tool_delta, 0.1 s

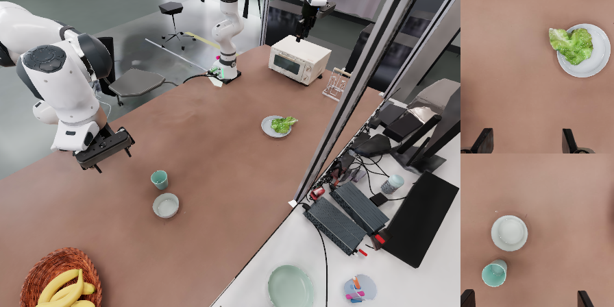R -351 570 408, -2 100 1, -75 -1 -66, 89. L 366 545 1172, -3 100 2, -69 0 -73, 66. Camera 1036, 0 79 62, 100 0 0

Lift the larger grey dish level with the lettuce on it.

R492467510500500503500 L497522529505502505460
